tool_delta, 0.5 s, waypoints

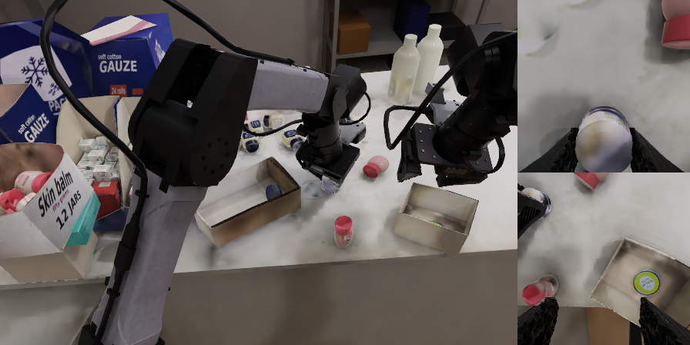R 221 422 404, -18 94 29, 98 21 -8, 63. L 100 524 513, 17 96 20, 78 -1 -62, 38. Camera 549, -6 69 72, 100 9 0

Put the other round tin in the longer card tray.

R504483504511510482499 L505503467485498495488
